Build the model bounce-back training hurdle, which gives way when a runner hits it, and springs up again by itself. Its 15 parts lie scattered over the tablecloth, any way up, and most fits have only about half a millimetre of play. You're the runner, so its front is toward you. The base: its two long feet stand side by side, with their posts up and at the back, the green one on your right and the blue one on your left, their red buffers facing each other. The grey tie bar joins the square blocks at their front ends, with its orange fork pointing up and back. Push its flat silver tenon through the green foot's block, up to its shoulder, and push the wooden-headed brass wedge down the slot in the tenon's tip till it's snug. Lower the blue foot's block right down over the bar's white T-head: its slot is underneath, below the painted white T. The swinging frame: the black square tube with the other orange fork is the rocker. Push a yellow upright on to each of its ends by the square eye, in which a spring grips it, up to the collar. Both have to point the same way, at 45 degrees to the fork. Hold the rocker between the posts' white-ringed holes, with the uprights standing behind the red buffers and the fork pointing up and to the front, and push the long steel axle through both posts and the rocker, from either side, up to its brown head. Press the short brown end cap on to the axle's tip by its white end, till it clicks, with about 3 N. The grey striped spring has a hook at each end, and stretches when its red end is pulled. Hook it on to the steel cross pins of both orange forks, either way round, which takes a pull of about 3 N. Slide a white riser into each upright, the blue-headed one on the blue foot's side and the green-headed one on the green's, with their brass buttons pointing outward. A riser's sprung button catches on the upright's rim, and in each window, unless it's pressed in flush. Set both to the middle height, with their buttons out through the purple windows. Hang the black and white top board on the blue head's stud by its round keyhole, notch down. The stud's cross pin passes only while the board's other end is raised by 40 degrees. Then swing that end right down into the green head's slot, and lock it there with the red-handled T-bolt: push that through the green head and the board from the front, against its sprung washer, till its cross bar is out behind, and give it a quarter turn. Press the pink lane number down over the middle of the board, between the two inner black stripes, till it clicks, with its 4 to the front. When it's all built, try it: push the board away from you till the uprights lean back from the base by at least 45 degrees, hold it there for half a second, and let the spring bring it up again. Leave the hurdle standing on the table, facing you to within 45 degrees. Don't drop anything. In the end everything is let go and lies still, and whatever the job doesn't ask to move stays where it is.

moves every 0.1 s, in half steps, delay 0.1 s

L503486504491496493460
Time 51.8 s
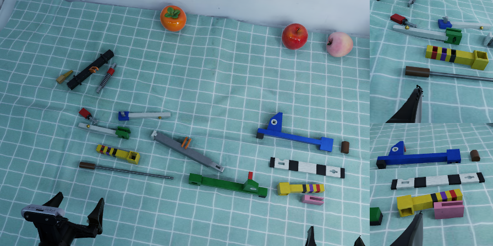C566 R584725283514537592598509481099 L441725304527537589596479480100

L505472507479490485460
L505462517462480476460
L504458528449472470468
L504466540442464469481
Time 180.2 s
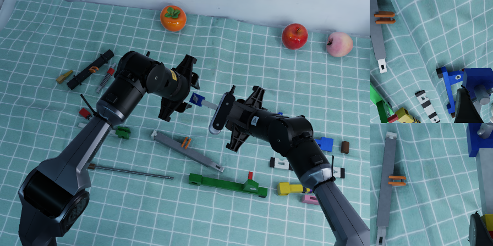C566 R523703349460576552542464584018 L503698357539587530539455581037

L496486499
L496488499
L498492498
L500494498
hold
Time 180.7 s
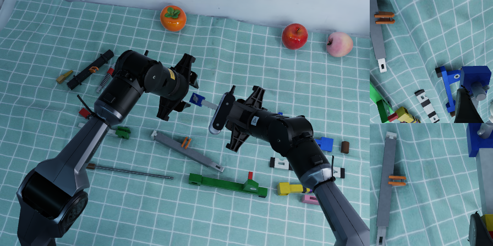C566 R523703349460576552542464584018 L502697357539587530539455580037

hold
hold
R502516512494512503490 L475486494513508504500
R502532522487526504490 L447472488524516508500
R506554538479546509490 L409460476539528518500
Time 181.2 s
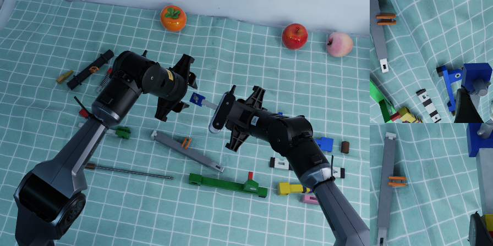C566 R523705350461576552545466583018 L501695356539587531541453578037

R508564549476558512490 L385454468551536524500
R509568557480568515490 L373462456556542533500
R510568559482570515490 L370470448559544537500
R508566560488572516490 L373486440558544543500
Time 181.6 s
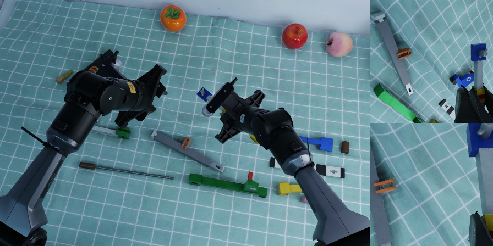C566 R525717356475582551570480568018 L483686348538581545561442554037

R507564558492572515490 L378498433556542548500
R507562556499570516490 L383514428553540552500
R505562556503570518490 L389524427551540554500
R503558556507568519490 L397540428550538559500
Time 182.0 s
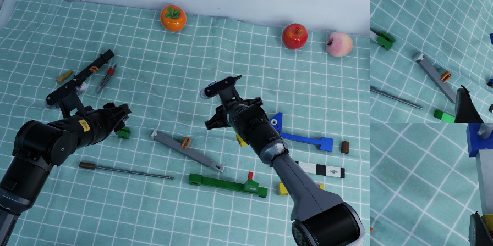C566 R527730364490584553593488535018 L462685335532573560583448519037

R501558555511568520490 L403548427548538561500
R498558551515562520490 L416556433544534560500
R496556547517558519490 L425560439540532558500
R494554537517544516490 L446552456530524550500
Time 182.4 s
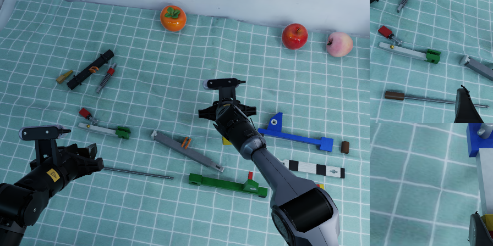C566 R528743371504581558600497499018 L447693321525565572596476489037

R497552529512530512490 L461542470525520541500
R497540519509516507490 L478524487516510522500
R498530512507508503490 L489512498508506513500
R497512509 L499504504
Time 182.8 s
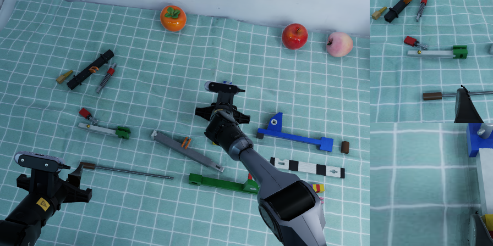C566 R528753374509579561598503482018 L441698314520560578597498477037

R497500507 L501502506
R498496502 L501502506
R500496502 L501502506
R500496502 L501504504
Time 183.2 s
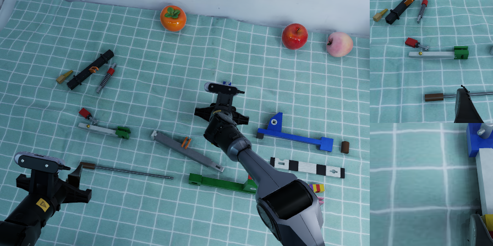C566 R527754375509578562598504481018 L440698315519559578597499477037

R500496502 L500504502
R500496502 L500504502
hold
hold
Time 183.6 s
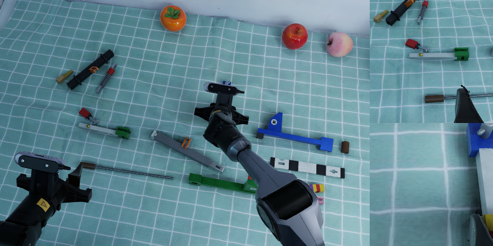C566 R527754375509577563598503481018 L440698315519559579597499477037

hold
R505502503498502500490
R507506505496502501490
R509506505
R506506499
